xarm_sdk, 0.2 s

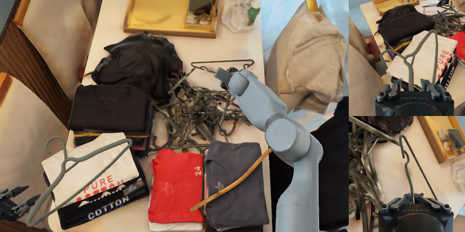R 808 -412 57, 65 -10 -75, 54 -64 55, 9. L 449 338 246, 51 -48 -71, -73 -68 -6, 45. Camera 98 -4 1227, 44 -12 -89, -26 -97 0
right.set_servo_cartesian([808.2, -412.2, 57.4, 143.7, -21.2, 55.0])
right.set_gripper_position(73)
left.set_servo_cartesian([449.0, 338.3, 245.6, -174.9, -44.5, -50.6])
left.set_gripper_position(373)

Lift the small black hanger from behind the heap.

right.set_servo_cartesian([806.6, -406.9, 70.4, 143.8, -21.2, 55.0])
right.set_gripper_position(0)
left.set_servo_cartesian([449.0, 338.4, 245.5, -174.8, -44.5, -50.7])
left.set_gripper_position(380)
